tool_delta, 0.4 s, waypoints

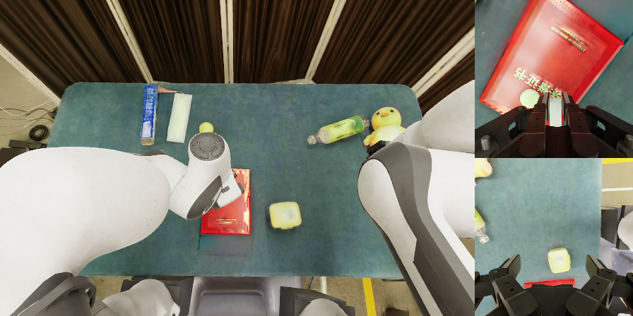R 286 543 150, -1 100 -3, -11 -3 -99, 85. L -58 784 208, -1 100 -1, -85 -1 -53, 16. Camera 850, 0 93 38, 100 -1 0

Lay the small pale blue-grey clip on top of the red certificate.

L527485513501499499485
